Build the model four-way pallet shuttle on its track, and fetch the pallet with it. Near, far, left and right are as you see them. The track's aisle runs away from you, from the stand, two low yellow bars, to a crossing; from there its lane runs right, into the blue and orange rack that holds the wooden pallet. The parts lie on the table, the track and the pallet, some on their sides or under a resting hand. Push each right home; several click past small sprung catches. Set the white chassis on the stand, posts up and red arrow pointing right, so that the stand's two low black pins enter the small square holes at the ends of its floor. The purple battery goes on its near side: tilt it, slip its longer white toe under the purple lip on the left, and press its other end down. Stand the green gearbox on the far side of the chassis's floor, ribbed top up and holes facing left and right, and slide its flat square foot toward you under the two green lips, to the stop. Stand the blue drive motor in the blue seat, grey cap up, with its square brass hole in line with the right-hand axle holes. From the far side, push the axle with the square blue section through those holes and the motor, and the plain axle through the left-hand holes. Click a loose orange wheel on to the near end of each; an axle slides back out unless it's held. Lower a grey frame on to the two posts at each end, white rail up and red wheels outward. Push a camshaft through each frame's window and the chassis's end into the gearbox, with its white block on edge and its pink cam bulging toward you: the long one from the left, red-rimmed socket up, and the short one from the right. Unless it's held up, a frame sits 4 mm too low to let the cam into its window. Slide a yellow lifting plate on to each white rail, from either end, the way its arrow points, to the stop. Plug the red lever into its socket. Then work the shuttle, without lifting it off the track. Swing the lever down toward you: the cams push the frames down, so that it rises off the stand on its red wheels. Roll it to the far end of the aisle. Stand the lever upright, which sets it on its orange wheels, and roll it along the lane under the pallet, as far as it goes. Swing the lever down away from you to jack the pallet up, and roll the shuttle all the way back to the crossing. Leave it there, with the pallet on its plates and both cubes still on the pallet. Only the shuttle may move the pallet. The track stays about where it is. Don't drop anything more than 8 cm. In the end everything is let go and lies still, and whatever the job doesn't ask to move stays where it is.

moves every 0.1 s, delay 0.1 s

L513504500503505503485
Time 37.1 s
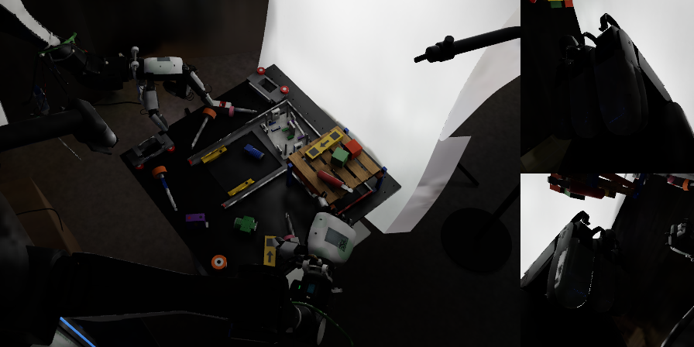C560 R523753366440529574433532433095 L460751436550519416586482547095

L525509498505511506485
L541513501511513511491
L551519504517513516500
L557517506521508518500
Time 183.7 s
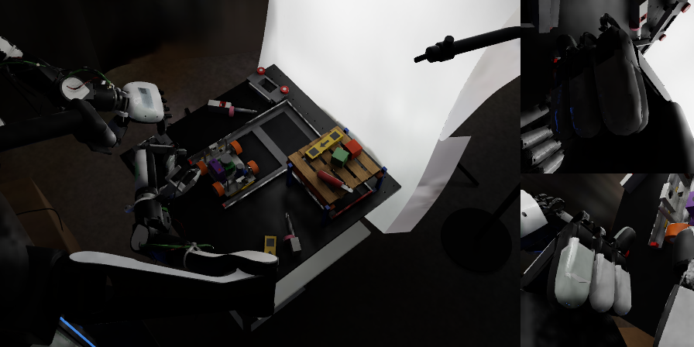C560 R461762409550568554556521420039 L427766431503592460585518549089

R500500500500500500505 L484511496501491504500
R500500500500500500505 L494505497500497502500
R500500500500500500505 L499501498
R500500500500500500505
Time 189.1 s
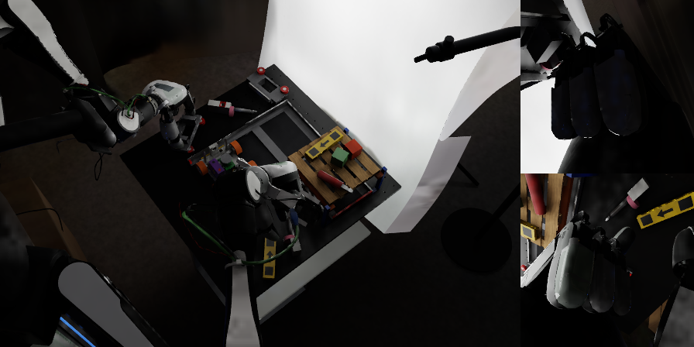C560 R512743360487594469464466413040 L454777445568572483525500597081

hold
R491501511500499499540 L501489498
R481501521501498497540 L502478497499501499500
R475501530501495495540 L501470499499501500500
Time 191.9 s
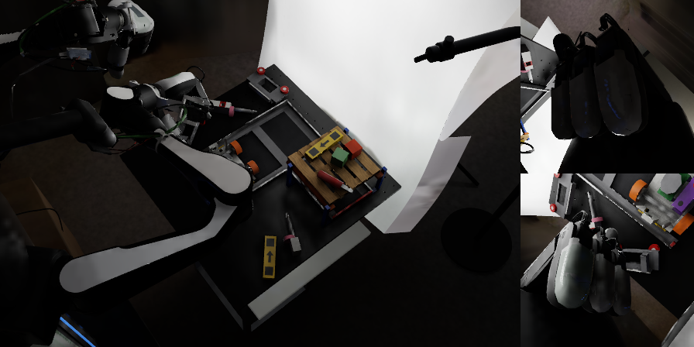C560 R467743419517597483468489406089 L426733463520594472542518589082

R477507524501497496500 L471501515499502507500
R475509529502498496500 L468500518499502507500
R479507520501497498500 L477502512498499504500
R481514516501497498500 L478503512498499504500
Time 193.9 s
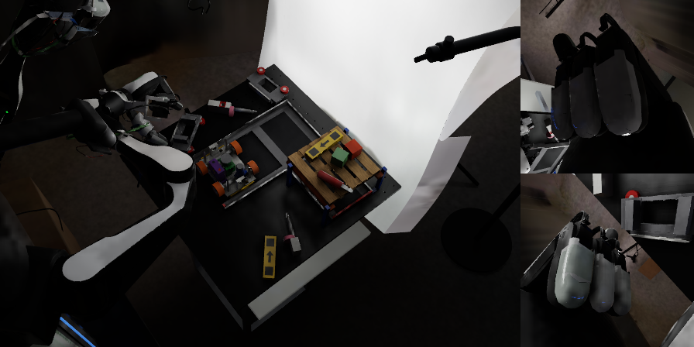C560 R448767441532594492475501403089 L391734483485594470544534583082

R497506501 L497501501
R498503500
hold
hold
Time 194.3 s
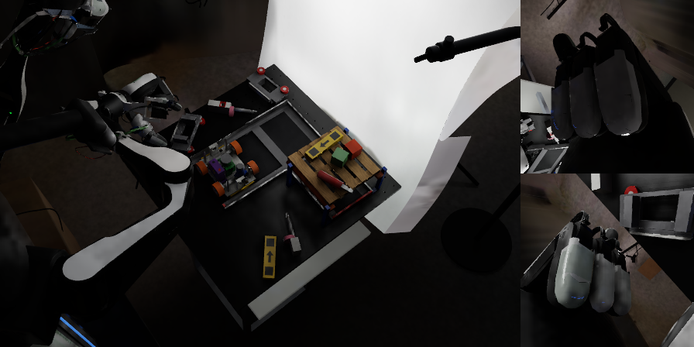C560 R447768442533594492475500403089 L390734483485594469544534583082

hold
R507500502498501492500
R513498504496501483500
R512504505495501482500
R507510506495500484500
R501515503497500491500
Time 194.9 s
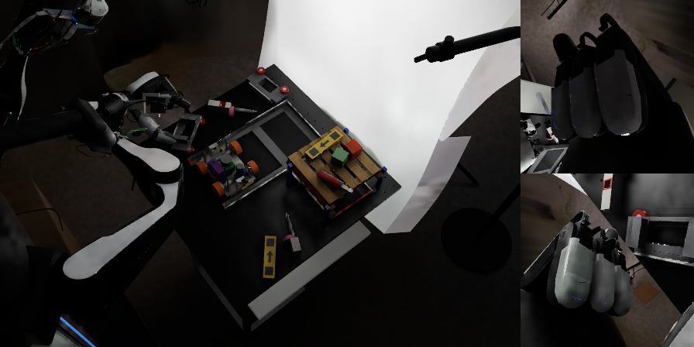C560 R454769444553583486474500403089 L390734483485594469544534583082

R496516501499500497500
R496513500
R498510501
R500507500
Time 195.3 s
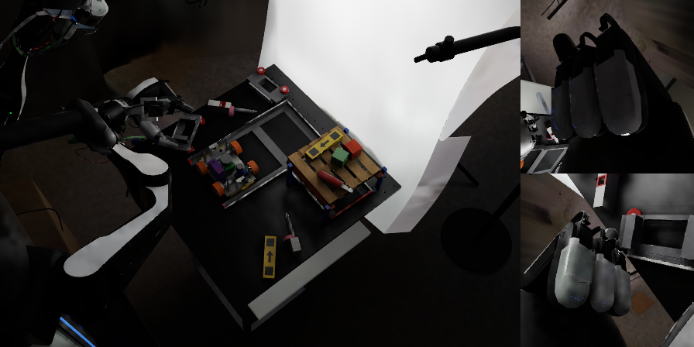C560 R453774444556582485474500403089 L390734483485594469544534583082

R500507500
R499508500
R499509500
R499507499
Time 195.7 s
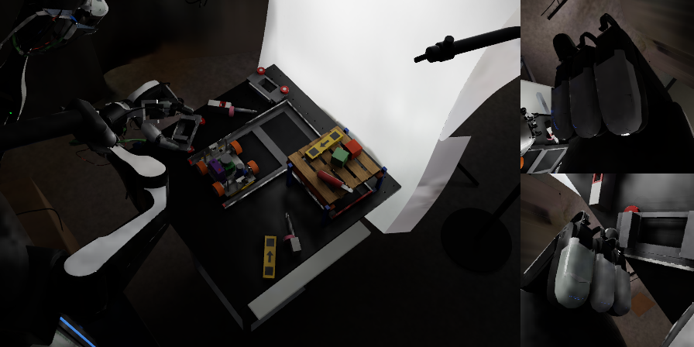C560 R453776444557581486474501403089 L390734483485594469544534583082

R499507499499500501460
R499507498499500501460
R499506498499500501470
R499506497499500501480
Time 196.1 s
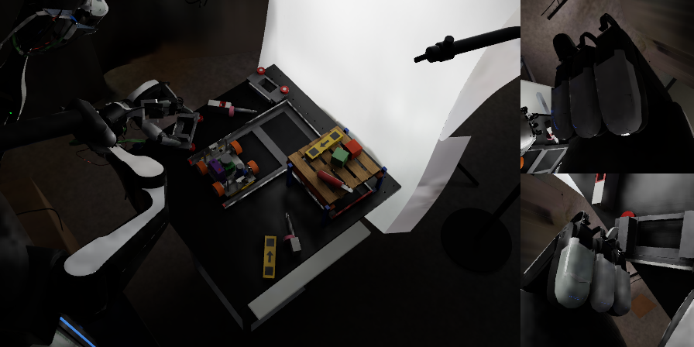C560 R453776445557581486475501403074 L390734483485594469544534583082

R499506497499500501480
R499506497499500501480
R499506497
R499505497
R499505497
R499505497
R499504498
R499504498
R499504498
R499504498
R500492498 L511500494498500498507
R500481499500501501490 L522500488496500496507
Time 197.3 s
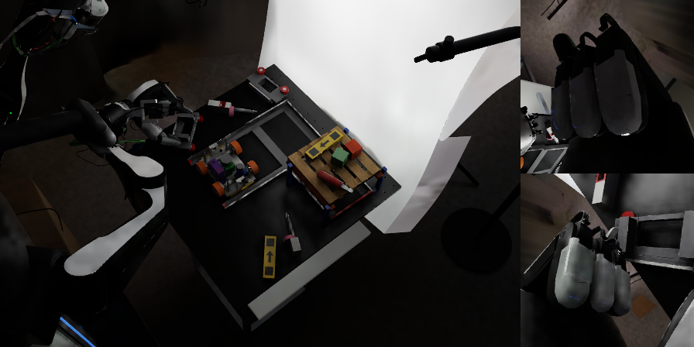C560 R453776444557581486475501403074 L391735482487594467542535584083

R504472498503503505490 L532501480493501496506
R507464501507503508490 L540502475491501495505
R516463500513505512490 L543503471489501495505
R524465499518508516490 L544504470489501494500
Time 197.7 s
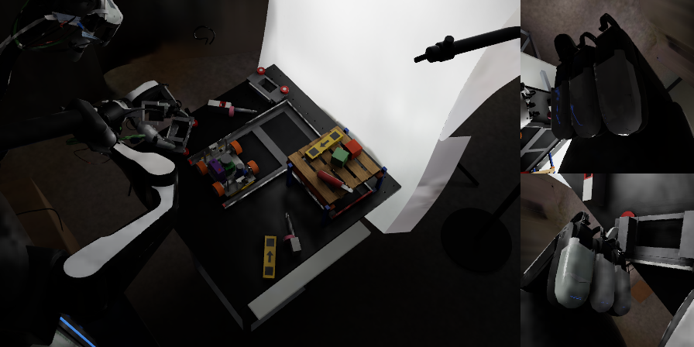C560 R450772441541591489471501404074 L405736472497589454543543579086

R531469495519511518490 L544504470489501494500
R534472492519512519490 L544505470489501493500
R534473492519511519490 L544505470489500493500
R533473493519509520490 L545505469489500493500
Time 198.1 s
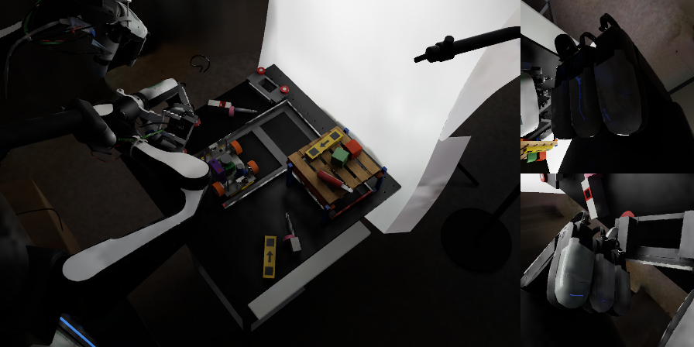C560 R455768437512599505457510410074 L419738461506581442546550574086

R533473493519510520490 L545505468489500494500
R534473493519510519490 L545506468489500493500
R534475492519511519490 L545506468488500493500
R533477491519511519490 L544506468488500493500
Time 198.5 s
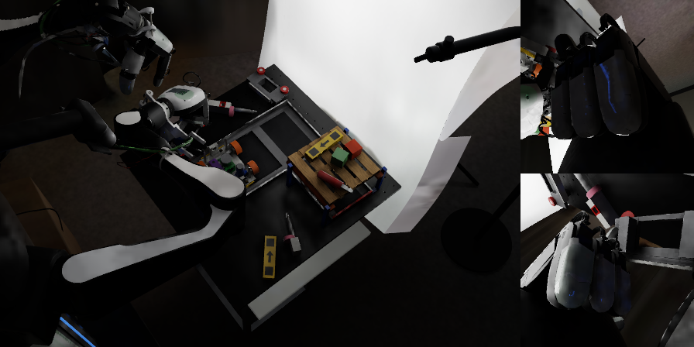C560 R461764433476592532439511422074 L438741447517567428549557565086

R534477490519511519490 L544506468488500493500
R533479489518510519490 L544507467489500492500
R533480488518510518490 L537506472491500494500
R532481488518511518490 L530505477492501495500
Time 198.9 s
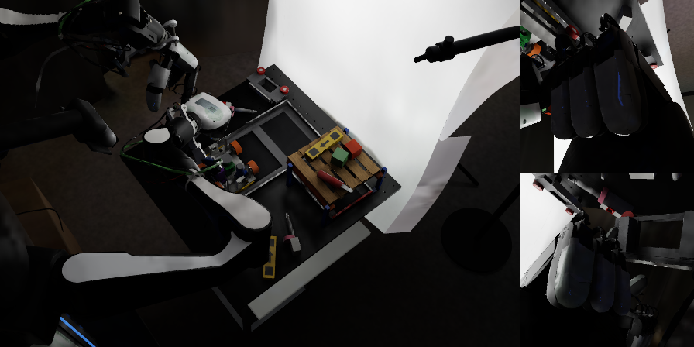C560 R467759428454569556425505434074 L454743435525553419554562558086

R530485489515509514490 L517503487496501497500
R527490490512507510490 L506501494
R522496495508504504490 L501500498
R518500499505502499490
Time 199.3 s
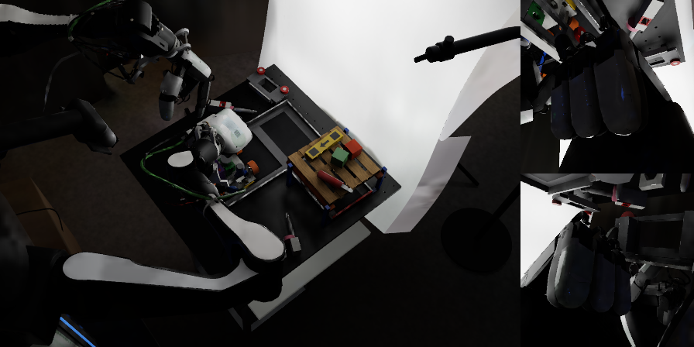C560 R474759424448549570418497442074 L459744432526550417556562555086

R512496503503501497490
R507492505503500496490
R505489506503499496490
R505489506503499496490
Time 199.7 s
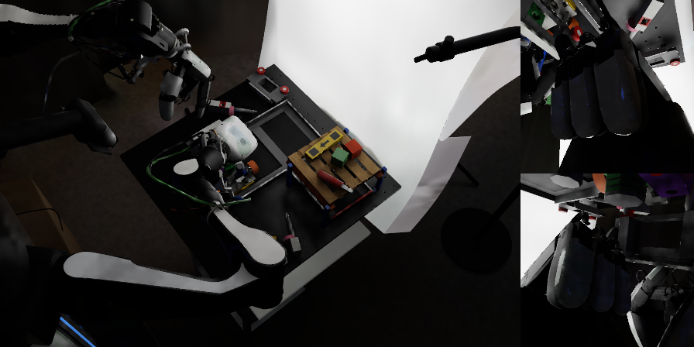C560 R475761423448548571418497442074 L459744432526550417556562555086

R505489506503500496490
R505489506503500496490
R504491505502500497490
R502494504
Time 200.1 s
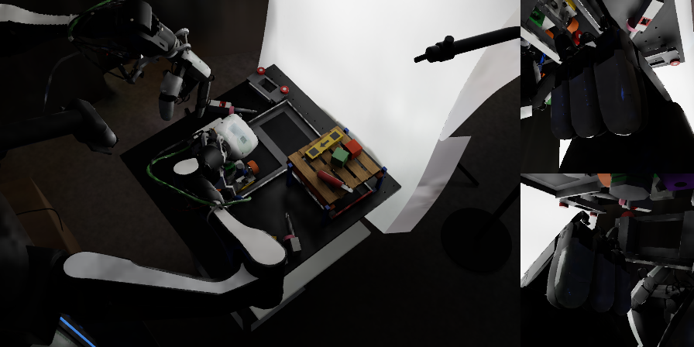C560 R476759424449548571418500442074 L459744432526550417556562555086

R501497502
hold
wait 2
R500500500499500502490
R500501500497500504490
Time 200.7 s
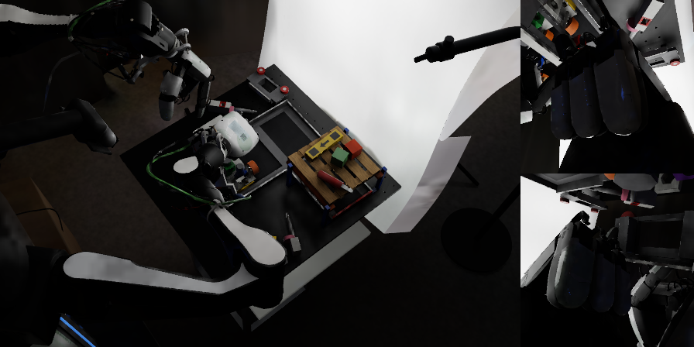C560 R476758424449548572418500442074 L459744432526550417556562555086

R500503499495499505490
R501504498495499505490
R500506498497500503490
R500507499
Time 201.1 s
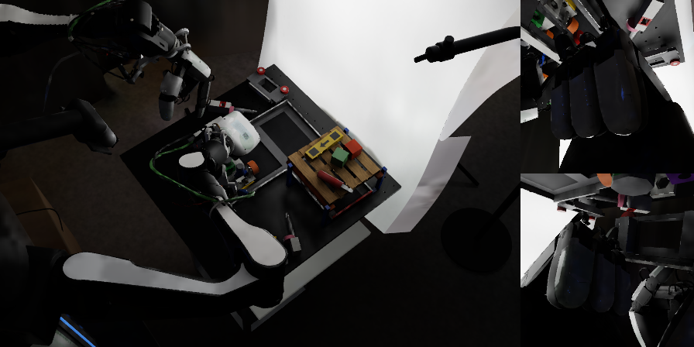C560 R476759424446549569419493442074 L459744432526550417556562555086

R498508499
R497510498
R497511498
R498510499
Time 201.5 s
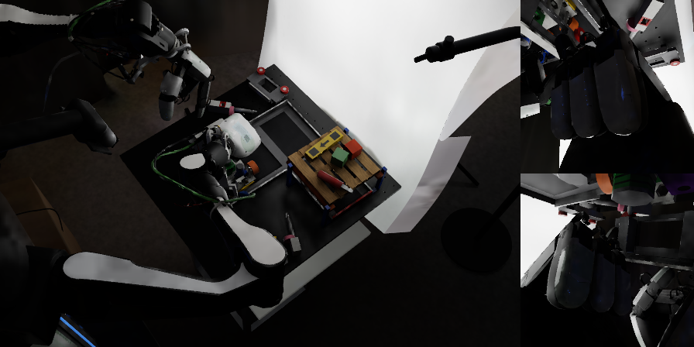C560 R476762424446549569419493442074 L459744432526550417556562555086

R499509499
R498509499
R500500500
R500500500500500500490
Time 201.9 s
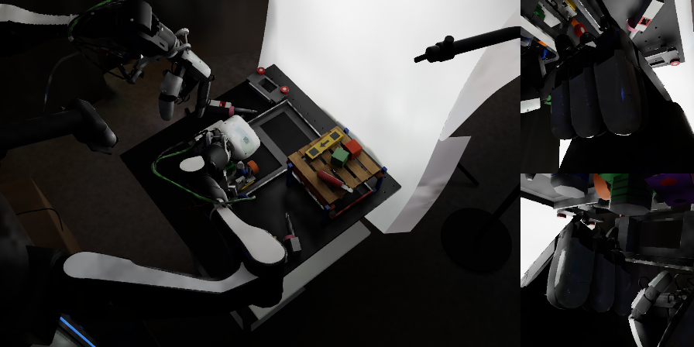C560 R476763424446549569419494441074 L459744432526550417556562555086

hold
hold
R499496498
R498491497498500501490
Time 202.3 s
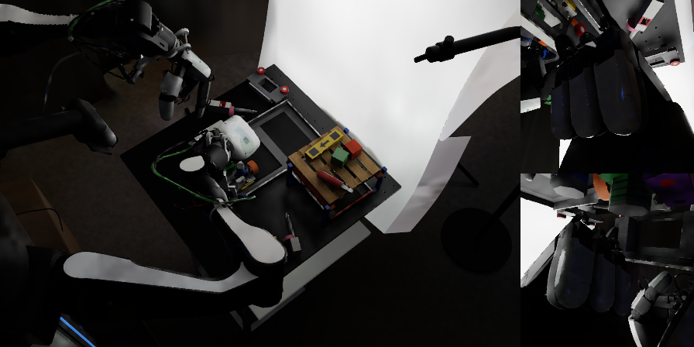C560 R476763424446549569419493442074 L459744432526550417556562555086

R498492498
R499495500
hold
hold
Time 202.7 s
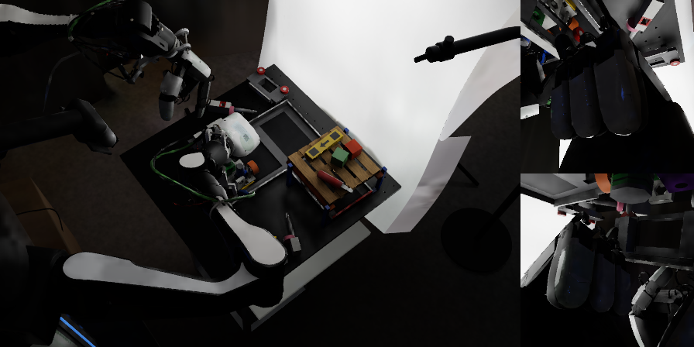C560 R476761424446550568419493442074 L459744432526550417556562555086

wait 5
R499503500501500501490
R500506500
R501508499500500501490
R501509499
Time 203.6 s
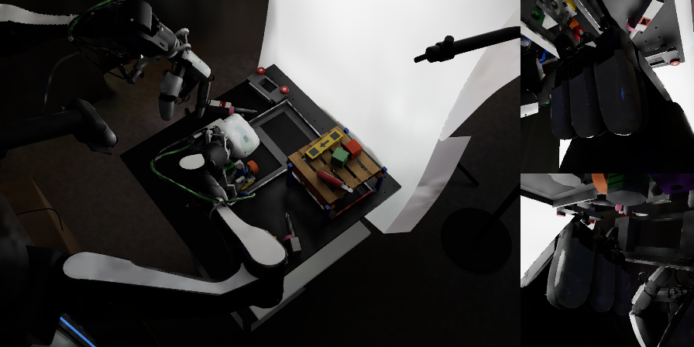C560 R475762423445548569419491442074 L459744432526550417556562555086

R502509500
R501507500
R500508499
R500510499
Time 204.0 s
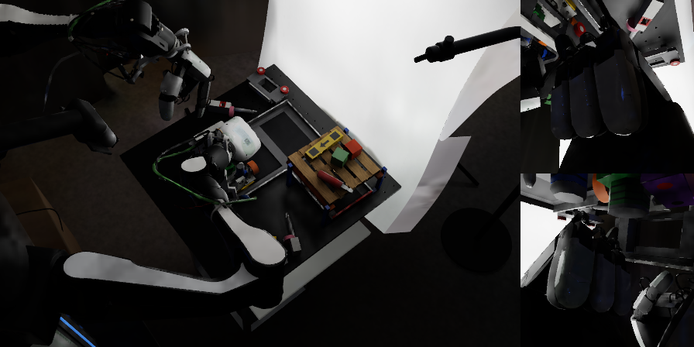C560 R476763423445547569419491442074 L459744432526550417556562555086

R500508499
R500505499
R500503499
R500503499
